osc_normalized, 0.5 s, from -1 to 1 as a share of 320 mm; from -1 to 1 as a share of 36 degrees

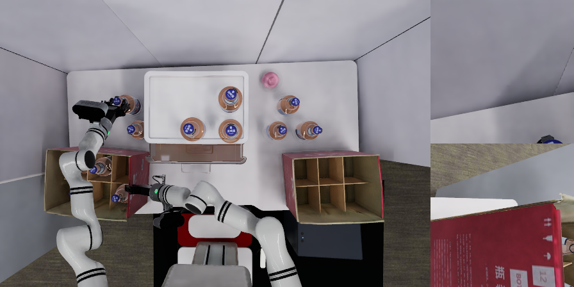R 309 262 255, 1 76 -64, 5 64 76, 22. L 604 320 206, 57 -7 -82, -13 -99 0, 40. Camera 483 -62 1400, -2 3 -100, -2 -100 -3

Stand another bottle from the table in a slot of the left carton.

[0.000, 0.000, 0.000, 0.000, 0.000, 0.000, 1.00, 0.003, -0.001, -0.002, 0.001, 0.005, -0.001, 1.00]
